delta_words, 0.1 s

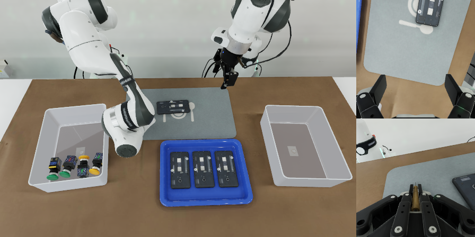R -162 834 673, -1 40 92, 99 15 -6, 11. L 177 658 663, -17 98 1, -27 -6 96, 87. Camera 853, 2 81 58, 100 -2 0

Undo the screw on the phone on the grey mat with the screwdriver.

R down 1 near 2 tipaway 0 close 11 L open 1
